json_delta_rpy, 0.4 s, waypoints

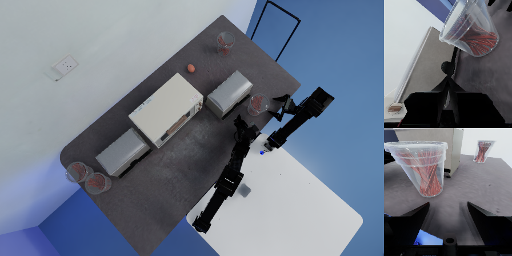R 147 -493 26, 87 29 -41, 33 -94 3, 87. L 241 -280 79, 69 -66 -30, -54 -19 -82, 0. Camera 154 203 1314, 18 -19 -96, -72 -69 0

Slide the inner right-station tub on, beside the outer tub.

{"right": {"position": {"x": -18.6, "y": 38.9, "z": 5.6}, "rotation": {"roll": 2.1, "pitch": -2.7, "yaw": 1.9}}, "left": {"position": {"x": 9.5, "y": 7.1, "z": 8.1}, "rotation": {"roll": 4.8, "pitch": -4.8, "yaw": 1.4}}}
